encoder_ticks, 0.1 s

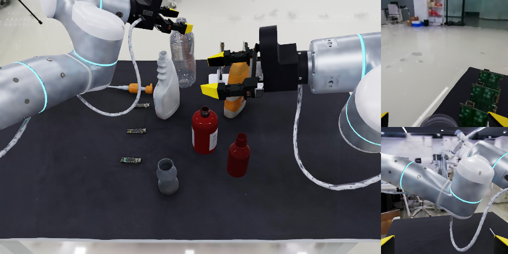R joints -12 -44 42 114 -8 80 -60, 594 -38 307, 22 95 -22, 97 -22 -1, 84. L joints 0 -71 -2 51 -23 57 89, 944 17 236, 41 -81 -43, -90 -44 -1, 84. Camera 116 19 689, 67 -2 -75, -5 -100 -2
1910,1546,2527,3341,1959,2961,1362,84,2050,1243,2020,2630,1781,2694,3058,84

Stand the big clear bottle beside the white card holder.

1910,1546,2527,3341,1959,2961,1362,85,2056,1284,2014,2680,1779,2704,3065,84
